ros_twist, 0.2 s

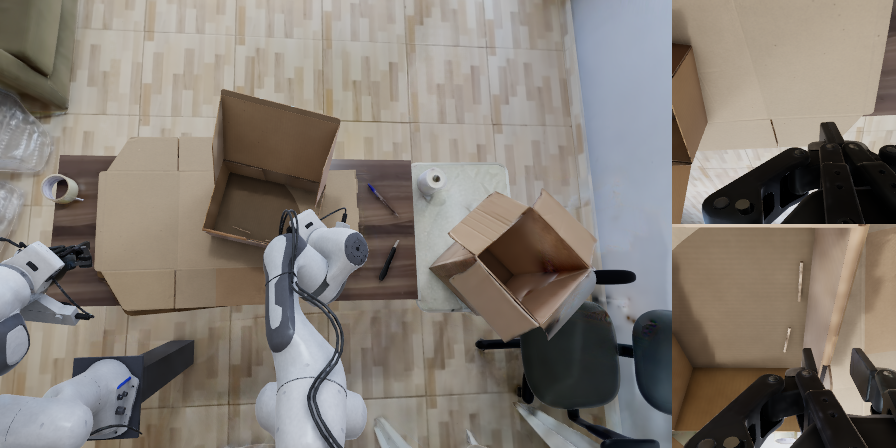R 397 -229 201, 11 49 -87, -97 23 1, 31. L 385 226 326, 43 -11 -90, 13 99 -6, 0. Camera 293 -276 1250, 15 -10 -98, -2 -99 10

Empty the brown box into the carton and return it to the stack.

right_twist: {linear: {x: 0.001, y: 0.031, z: -0.046}, angular: {x: 0.00, y: 0.00, z: 0.00}}
right_gripper: {position: 0.031}
left_twist: {linear: {x: 0.000, y: 0.000, z: 0.000}, angular: {x: 0.00, y: 0.00, z: 0.00}}
left_gripper: {position: 0.000}
